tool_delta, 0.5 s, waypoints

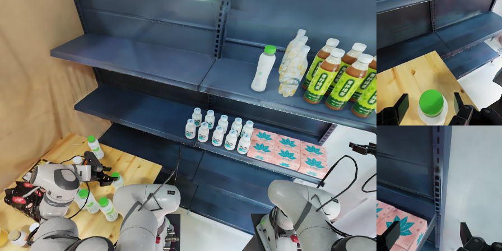R 816 704 601, -1 53 85, 100 0 1, 88. L -367 911 554, 54 71 45, 65 -1 -76, 70. Camera 1118, 2 71 71, 100 -2 0

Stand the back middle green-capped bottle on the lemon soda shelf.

L485499531501500500495
